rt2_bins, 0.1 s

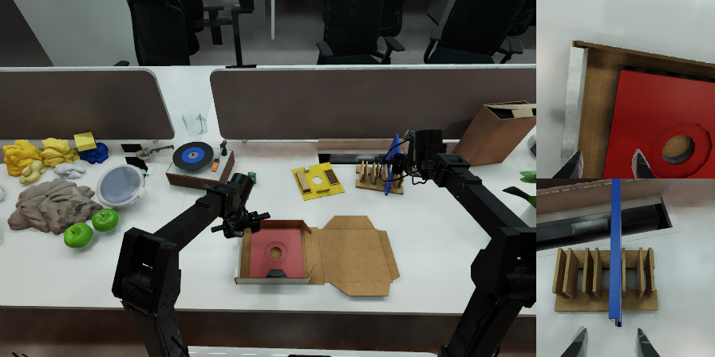R 540 -320 191, 69 -13 -71, -20 -98 -1, 30. L 360 163 82, 18 -14 -98, 18 -97 17, 30. Camera -66 76 819, 66 3 -75, 2 -100 -2

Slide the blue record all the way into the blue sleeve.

0 128 128 128 128 128 128 166 134 135 129 120 119 136 168
